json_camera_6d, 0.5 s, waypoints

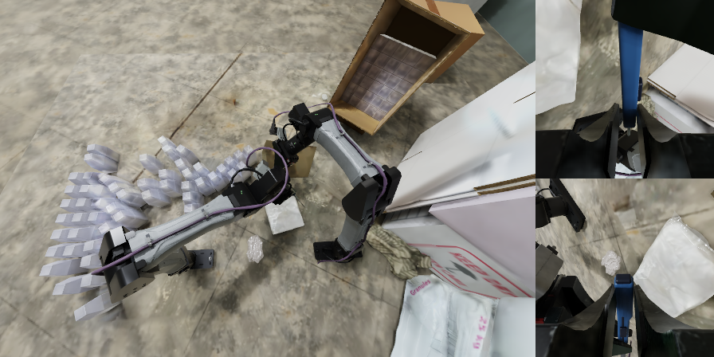R 33 -33 603, -71 47 53, 52 -16 84, 18. L 87 49 582, 52 -15 84, 60 -64 -48, 18. Camera 742, 3 -36 -93
{"right": {"position": [0.033, -0.033, 0.603], "rotation": [-0.476, -0.870, 0.129, 0.524, -0.162, 0.836], "gripper": 0.018}, "left": {"position": [0.087, 0.049, 0.582], "rotation": [-0.611, -0.754, 0.243, 0.597, -0.640, -0.484], "gripper": 0.018}}

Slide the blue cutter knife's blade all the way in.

{"right": {"position": [0.033, -0.034, 0.603], "rotation": [-0.476, -0.870, 0.130, 0.525, -0.163, 0.835], "gripper": 0.000}, "left": {"position": [0.078, 0.037, 0.586], "rotation": [-0.620, -0.748, 0.238, 0.593, -0.645, -0.482], "gripper": 0.012}}
